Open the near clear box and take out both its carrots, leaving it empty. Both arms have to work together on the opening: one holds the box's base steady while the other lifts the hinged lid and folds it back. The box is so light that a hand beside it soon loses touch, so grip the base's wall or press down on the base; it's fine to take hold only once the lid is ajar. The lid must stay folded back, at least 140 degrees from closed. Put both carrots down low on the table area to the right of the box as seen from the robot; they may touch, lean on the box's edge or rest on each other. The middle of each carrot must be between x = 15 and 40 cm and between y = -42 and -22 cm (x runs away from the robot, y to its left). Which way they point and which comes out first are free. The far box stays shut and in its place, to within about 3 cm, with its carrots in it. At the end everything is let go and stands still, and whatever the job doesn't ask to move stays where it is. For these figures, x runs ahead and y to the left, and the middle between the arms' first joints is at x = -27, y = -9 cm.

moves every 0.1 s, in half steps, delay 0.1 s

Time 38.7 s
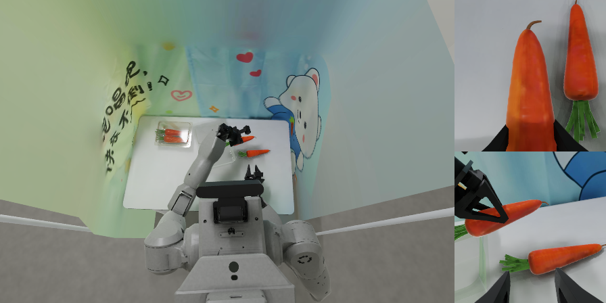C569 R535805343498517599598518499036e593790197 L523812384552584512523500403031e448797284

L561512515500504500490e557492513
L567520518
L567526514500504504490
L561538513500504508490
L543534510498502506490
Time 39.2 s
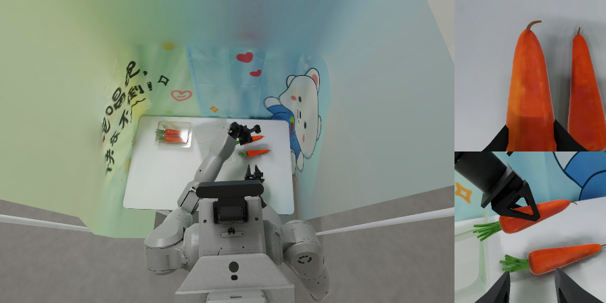C569 R535805343498517599598518499036e593790197 L537817387551585511520500402031e459795288

L534544508498500506490
L534554508500500508490
L524542505500502508490
L520532497
L514530501500502502490
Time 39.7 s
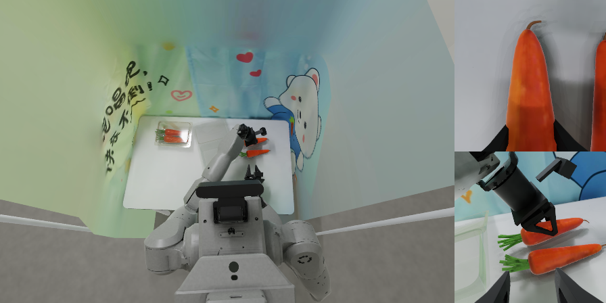C569 R535805343498517599598518499036e593790197 L544830389545589509520500402031e467793290

L510520503
L506508498
L502502498498500500520
L502502498498500500520
L502502498500500500518
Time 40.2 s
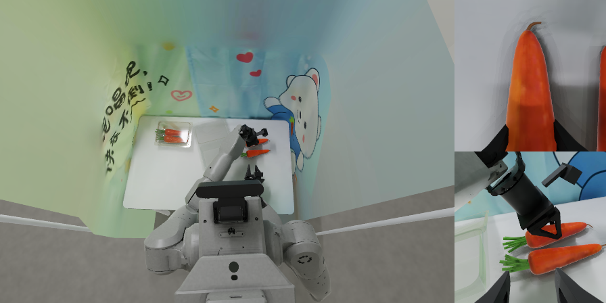C569 R535805343498517599598518499036e593790197 L545832389545589509519500402038e468792290

hold
hold
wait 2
L498480500500500496500
L494462500500500494500
L484438495503498490500e466506498
